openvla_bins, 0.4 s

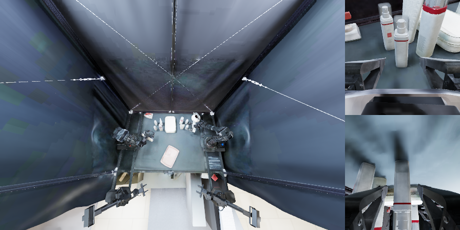R 195 162 1258, -67 25 70, -15 88 -45, 53. L -250 210 1204, 45 -53 72, 87 46 -21, 53. Camera 1254, 2 -44 -90

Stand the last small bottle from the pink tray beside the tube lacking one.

131 126 124 128 128 128 227 128 128 128 128 128 128 226
